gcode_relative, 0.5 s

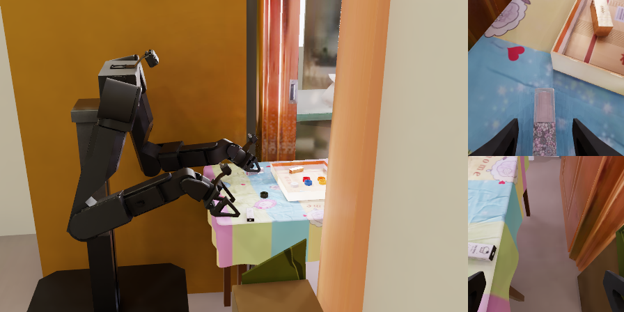R 332 -265 102, 83 1 -56, 1 -100 0, 99. L 481 234 28, 70 31 -64, 40 -92 0, 46. Camera 150 -1693 791, 12 93 -34, 99 -13 0

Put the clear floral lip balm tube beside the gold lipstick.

T2 G91 G1 X0.7 Y2.1 Z-3.0 A0.0 B0.0 C0.0 S47.8
